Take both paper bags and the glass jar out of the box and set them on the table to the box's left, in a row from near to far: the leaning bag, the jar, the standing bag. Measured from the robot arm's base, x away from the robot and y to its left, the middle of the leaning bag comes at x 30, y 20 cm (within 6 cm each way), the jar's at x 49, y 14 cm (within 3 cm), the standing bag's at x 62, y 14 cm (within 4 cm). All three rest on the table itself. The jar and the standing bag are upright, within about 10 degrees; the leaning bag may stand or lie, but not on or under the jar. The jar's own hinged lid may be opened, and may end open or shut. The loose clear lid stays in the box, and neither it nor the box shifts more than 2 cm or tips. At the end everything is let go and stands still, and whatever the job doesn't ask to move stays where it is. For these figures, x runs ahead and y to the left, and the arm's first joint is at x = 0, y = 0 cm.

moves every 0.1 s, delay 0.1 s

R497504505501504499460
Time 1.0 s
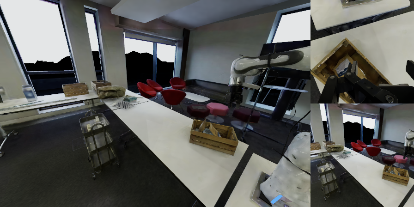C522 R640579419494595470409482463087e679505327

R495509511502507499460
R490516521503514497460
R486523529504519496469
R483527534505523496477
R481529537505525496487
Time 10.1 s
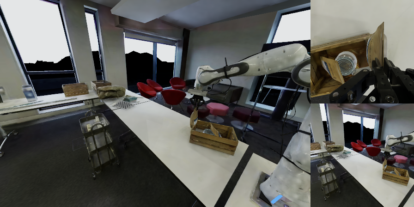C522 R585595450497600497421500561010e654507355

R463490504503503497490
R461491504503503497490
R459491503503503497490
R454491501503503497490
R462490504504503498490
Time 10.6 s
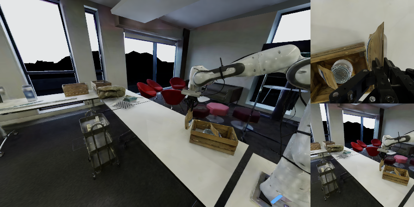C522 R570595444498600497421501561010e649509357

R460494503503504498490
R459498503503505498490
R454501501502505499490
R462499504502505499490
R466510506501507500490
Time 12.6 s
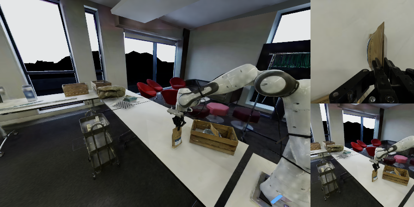C522 R548636436492598483436508576010e633521371

R488510513502504503490
R488508513503504503490
R488508513503503503490
R488505513503503503490
R488504512503503503490
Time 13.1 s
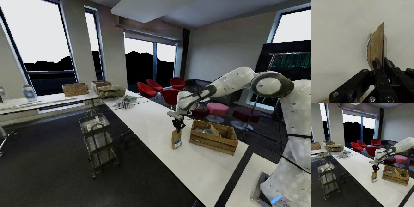C522 R548641436491598483437508577010e631522373

R488504512503503503490
R488505512502503503490
R488505512502503503490
R487502512503502503490
R487501512503502503490
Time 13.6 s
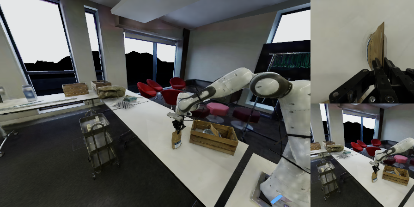C522 R549644436491598483437508578010e630523374

R487501512503502503527
R487501512503502503527
R487501512503502503526
R489501509502502503517
R491499507501502502509
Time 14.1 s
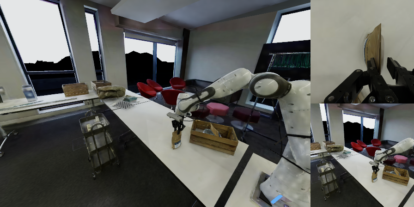C522 R547645438489598485438505578036e630524374

R494497505
R496497503
R498498502
hold
hold
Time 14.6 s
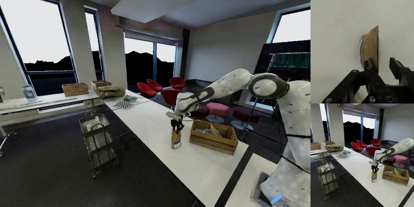C522 R545644439488598486439503579037e630524375

R502500499
R502500498
R502500499
R502500499
R502500499
R502500499
R502499498
R501499498
R501499498
R502499498
R502499499
hold
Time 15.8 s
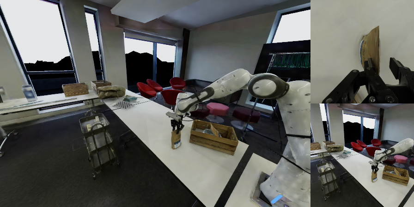C522 R545644439488598486439504579037e630524375

R503487502
R504474504
R508453507500499499500
R513436510500498498500
R526441512498496494500
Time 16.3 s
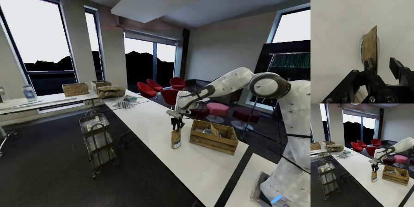C522 R546638440488598484439505579037e631523374

R538454513496493491500
R540472513496491489500
R543487515495489488500
R545494515495488486500
R541498516495488487500
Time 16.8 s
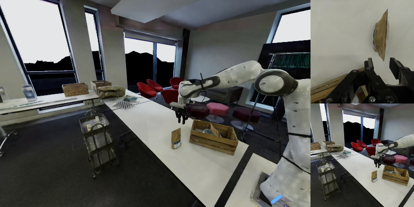C522 R561622443502597475435520573037e635521373

R541500518495487486500
R542501519494487486500
R542501520494487486500
R543502522494488487500
R544504522495488488500
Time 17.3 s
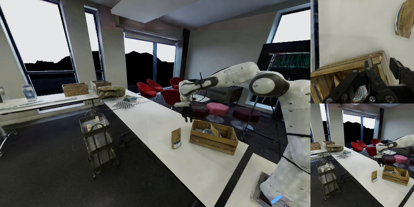C522 R576621445519593468431536563037e634523377

R546505523495488488500
R535504519496490491500
R534506519497491491500
R537508519497491492500
R542509520496490491500
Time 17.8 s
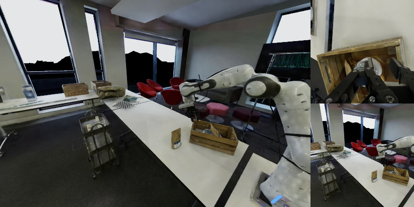C522 R592622450535587464431550553037e634527382

R534508518497492493500
R535509519497492493500
R538511520498492493500
R543512521497491493500
R535510517498493494500
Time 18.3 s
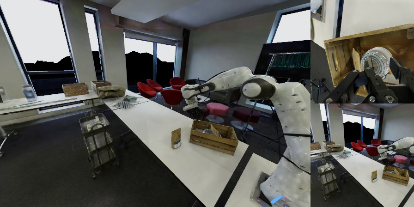C522 R605625454543582463432557547037e634529384

R534510516498493494500
R532509514498493494500
R531508513498493495500
R529508512498493495500
R525507511498493496500
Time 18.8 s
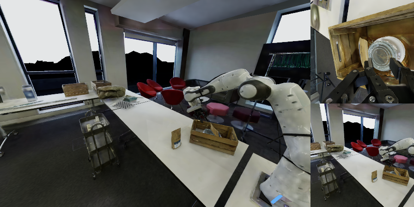C522 R616628459549578462434562542037e635531387

R519505509499494497500
R516505508499494497500
R514504507499495497500
R514504507499495497500
R515504507499495497500
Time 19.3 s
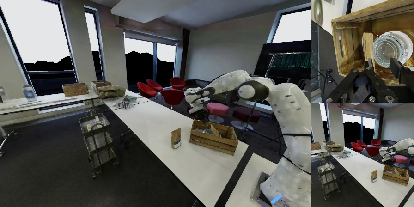C522 R622630460553576461435565539037e635532389

R515504508499495497500
R515503508499495497500
R512503507500495498500
R509502506500495498500
R507501505500495499500
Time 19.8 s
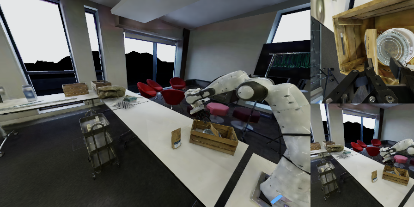C522 R625631461554575461436567538037e635533389

R505501505500496499500
R505501505500496499500
R505501505501496499500
R504501505501496499500
R502502504
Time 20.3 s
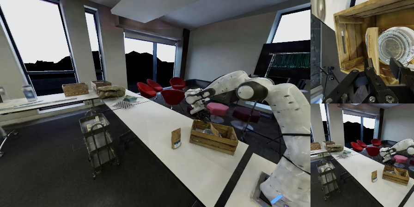C522 R626631461555574462435567536037e635533389

R500502503
R499502503
R499502502
hold
hold
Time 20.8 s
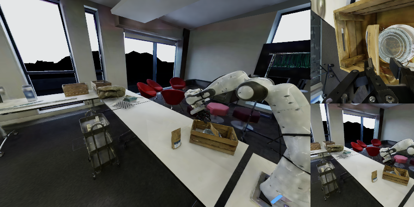C522 R627631462557574464435567535037e635533389

hold
hold
hold
R506507494
R511516489500498500500
R511514489
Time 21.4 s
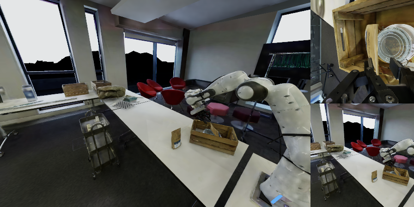C522 R627634462557574464434567535037e635533389

R513515487
R513512487
R513511488500499501500
R512509488
R509505490
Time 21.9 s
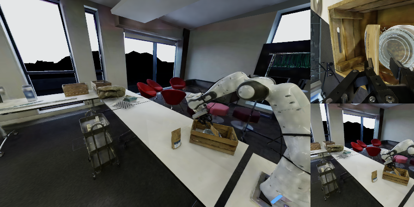C522 R632640459558574465434568533037e635532388

R508504492
R507502493
R507503494
R507503494
R507503494
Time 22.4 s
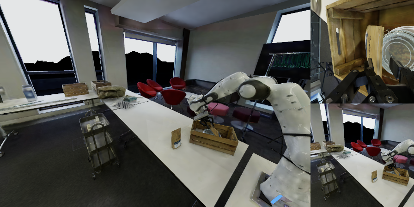C522 R634644457558574465434568532037e636531388

R506502495
R504500496501501501463
R502498497501501501463
R501496498501501500466
R501496498501501500475
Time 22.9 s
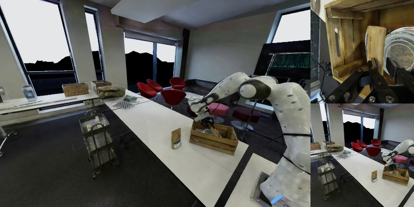C522 R636645456558574465434568532016e636530387

R500496498501501500484
R500497498501501501492
R499497498501501501493
R499498498501501500493
R499499499500501500494
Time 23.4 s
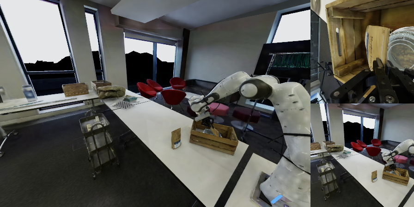C522 R636644456558574466433567533006e637529387

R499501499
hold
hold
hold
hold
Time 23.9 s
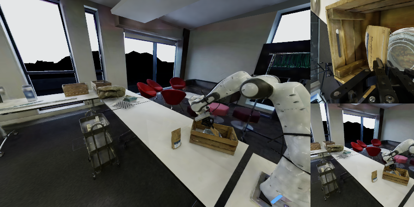C522 R636644455557574466433567533006e638528386

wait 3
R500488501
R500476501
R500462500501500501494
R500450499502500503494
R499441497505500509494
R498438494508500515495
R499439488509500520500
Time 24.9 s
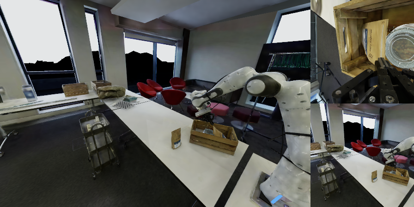C522 R635631458555578469431563537000e641523381

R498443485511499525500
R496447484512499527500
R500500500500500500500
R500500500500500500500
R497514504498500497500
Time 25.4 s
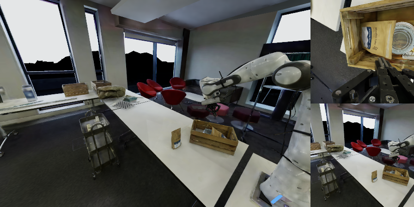C522 R635612456539590480422544545000e653511366

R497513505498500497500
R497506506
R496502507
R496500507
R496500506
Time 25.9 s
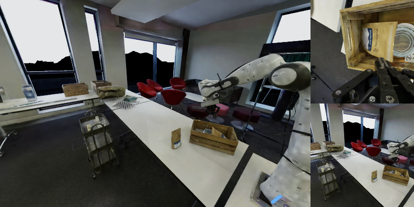C522 R635615456540589478423546544000e652512368

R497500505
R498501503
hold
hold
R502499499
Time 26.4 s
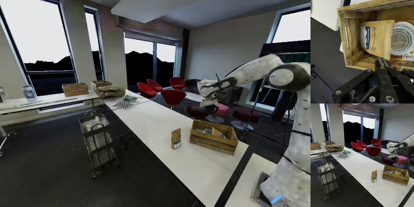C522 R634616458541589479423546544000e650513369

R502498498
R501498498
R500498498
R500499498
hold
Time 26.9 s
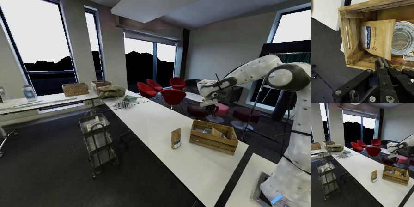C522 R634616458541588478423547544000e650513369

hold
hold
R497511499498500497532
R495522499495500494532
R491536501493500491529
R488546504492501488520
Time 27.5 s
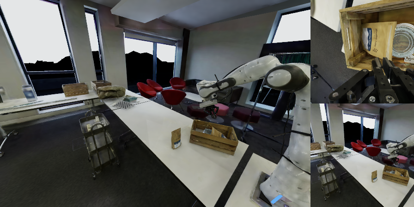C522 R634619456544586475425551542020e647516372

R488544506492501488511
R487546507492501487500
R487546508492501487500
R489538508493501489500
R492534508494501491500
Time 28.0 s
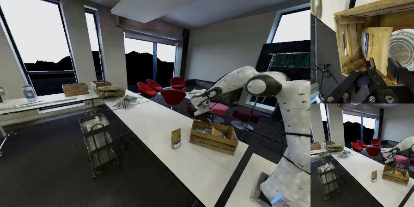C522 R630635456557575466434566536031e638526383

R495530507495501493500
R499526504497501495500
R503523502499501497500
R506518499
R508514498
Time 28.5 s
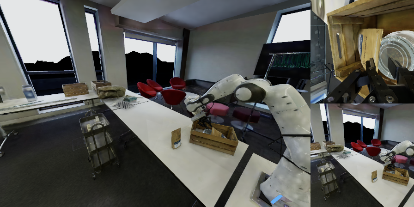C522 R630644456562569462439572533031e632535389

R511510497
R513508496
R515507495
R516506493
R518505491502500503500
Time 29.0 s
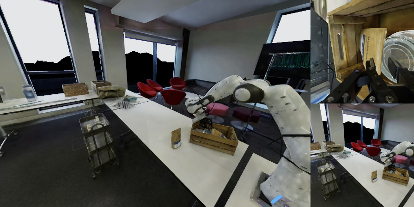C522 R633646455563567461441574533031e632535390

R519504489502499503500
R515503491502499504500
R514502491502499504500
R514502491502499504500
R514502491502499504500
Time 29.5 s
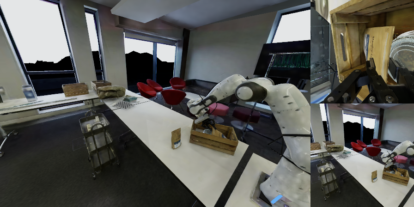C522 R639646452563567461442574533031e634532388

R512503493502499504500
R511503493502499504500
R511503493502499504500
R511503493502499504500
R511503493502499504500
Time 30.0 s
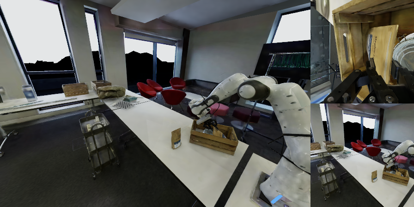C522 R642646450563567461442574533031e636530387

R509503494502500504500
R506503496502500504500
R504503497502499504500
R503503498502499504500
R503504498502499504500
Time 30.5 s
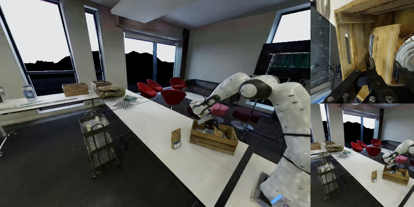C522 R644646449563567461442574533031e637529386

R503504498502499504500
R503502498501499503500
R502501498
hold
hold
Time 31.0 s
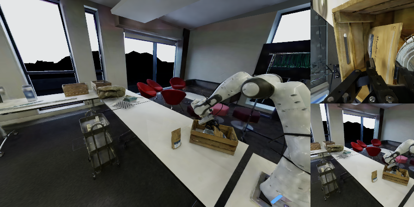C522 R645647449561570463439572534031e638528385

hold
hold
hold
hold
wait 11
R499500501500500500469
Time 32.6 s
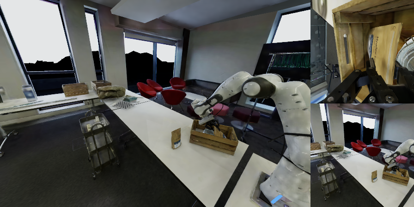C522 R644647449561570463439571534031e638527385

R500500501500500500469
R500500500500500500472
R500500499500501500481
R500500499500501500490
R500500499500501500492
